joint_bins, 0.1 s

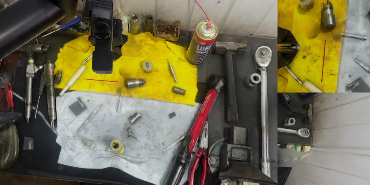R joints 1 -17 -18 -136 8 73 45, 487 -333 199, 79 21 -58, 27 -96 2, 103. L joints -63 30 -69 -58 -37 -46 -74, 501 183 31, 1 -1 -100, -31 95 -1, 13. Camera 173 -10 848, 28 9 -95, 31 -95 0

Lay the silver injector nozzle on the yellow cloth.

128 128 128 128 128 128 128 255 128 127 128 130 127 128 130 0
